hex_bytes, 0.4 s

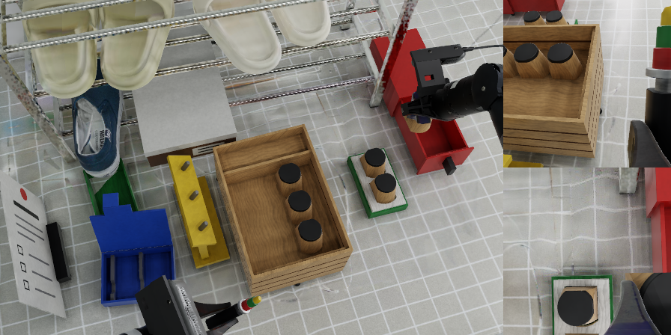R 300 827 521, -20 90 39, 96 11 24, 38. L -37 766 150, 75 51 42, 41 15 -90, 16. Camera 997, 0 90 44, 100 0 0

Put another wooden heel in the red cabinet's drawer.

8A69669547468257B5FFF800800800800800800FFF
